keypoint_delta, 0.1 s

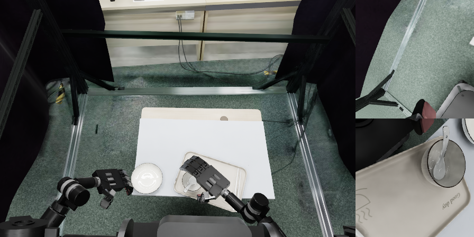R 106 1415 367, -89 43 -14, 6 42 90, 117, tips -36 84 168, 67 209 226, 66 237 201, 64 256 169. L -357 1379 303, 40 63 -67, 9 -75 -65, 117, tips -33 -92 163, 54 -217 211, 49 -243 185, 47 -261 153. Camera 1524, 0 87 49, 100 0 0

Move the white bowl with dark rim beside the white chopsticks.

R501505503500500500499499500t500500500i499500500m500500500r499500500 L500500500501497497500503503t500500500i500500500m501500500r500500500
